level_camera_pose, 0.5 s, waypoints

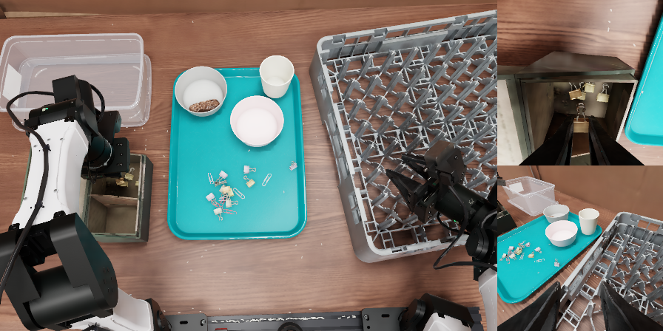R 260 702 219, -62 40 67, 74 1 67, 39. L -278 797 245, 0 100 1, 100 0 9, 16. Camera 906, -1 95 30, 100 1 0
R565676305438540567574501567039 L431699311500600501600500509016

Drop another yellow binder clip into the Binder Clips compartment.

R565676305438541568574501567040 L431702309501600498600499508011
